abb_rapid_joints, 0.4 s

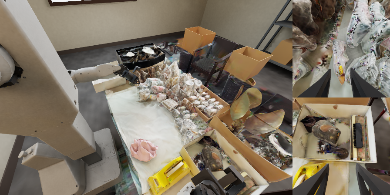R joints -30 -90 59 100 -91 -20 -7, 554 -554 192, 66 4 -75, 7 -100 0, 49. L joints -4 25 -14 -110 70 44 -53, 545 238 91, 61 3 -79, 23 -96 15, 36. Camera 298 -517 721, 28 64 -72, 92 -40 0
T_ROB_R: MoveAbsJ [-30.0,-89.7,59.0,99.6,-90.6,-19.6,-7.3], vmax, fine, tool0;
T_ROB_R: g_MoveTo 48.5;
T_ROB_L: MoveAbsJ [-3.5,24.6,-14.0,-110.2,69.6,44.3,-52.8], vmax, fine, tool0;
T_ROB_L: g_MoveTo 35.8;

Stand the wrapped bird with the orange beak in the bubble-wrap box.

T_ROB_R: g_MoveTo 49.2;
T_ROB_L: MoveAbsJ [-2.3,25.1,-14.5,-107.6,69.2,43.2,-51.4], vmax, fine, tool0;
T_ROB_L: g_MoveTo 30.4;
